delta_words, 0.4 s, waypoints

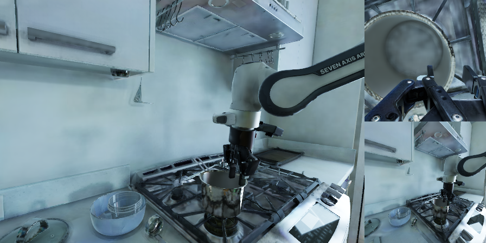R 178 226 554, -2 100 9, 39 9 -91, 43. Camera 401, 0 10 100, 100 -3 0

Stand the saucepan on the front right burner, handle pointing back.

R left 1 down 46 near 5 tipaway 1 cw 1 tipleft 1 open 1
